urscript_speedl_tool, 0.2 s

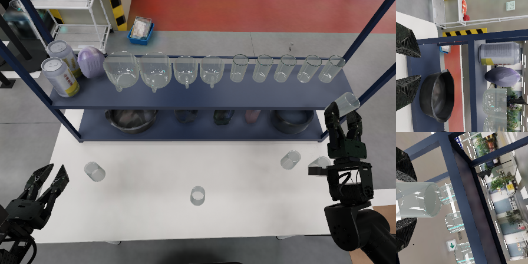R 443 542 410, 8 -21 98, -95 -32 1, 51. L -382 644 241, 10 26 96, 99 0 -10, 28. Camera 849, 3 87 49, 100 -3 0

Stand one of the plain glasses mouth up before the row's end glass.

speedl(in_tool([-0.012, -0.023, 0.079, 0.22, -0.02, -1.06]), a=5) # right
rq_move(158) # right
speedl(in_tool([0.000, 0.000, 0.000, 0.00, 0.00, 0.00]), a=5) # left
rq_move(175) # left
